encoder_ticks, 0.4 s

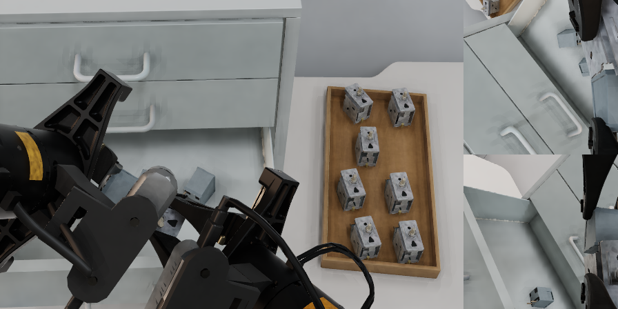R joints 55 91 -43 32 -32 -69, 292 34 285, 74 63 -25, 60 -43 67, 26. L joints -42 85 -70 8 45 93, 324 93 304, 54 -27 -80, -57 58 -58, 19. Camera -1 -3 765, 60 -1 -80, -1 -100 1
2671,3081,1560,2413,1683,1258,26,1570,3018,1248,2138,2565,3101,19

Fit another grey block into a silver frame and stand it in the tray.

2672,3080,1559,2415,1682,1257,0,1556,3064,1161,2141,2672,3182,0
